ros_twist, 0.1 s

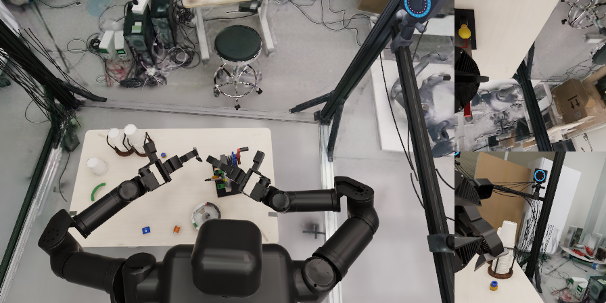R 427 66 266, 54 83 -12, 14 -23 -96, 37. L 484 142 200, 60 -68 -42, -2 -54 84, 8. Camera 48 -5 1288, 38 0 -93, 0 -100 -1

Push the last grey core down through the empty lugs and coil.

right_twist: {linear: {x: 0.007, y: 0.008, z: -0.012}, angular: {x: 0.47, y: 0.29, z: -0.28}}
right_gripper: {position: 0.037}
left_twist: {linear: {x: -0.011, y: -0.012, z: 0.085}, angular: {x: -0.61, y: -0.09, z: 0.20}}
left_gripper: {position: 0.000}
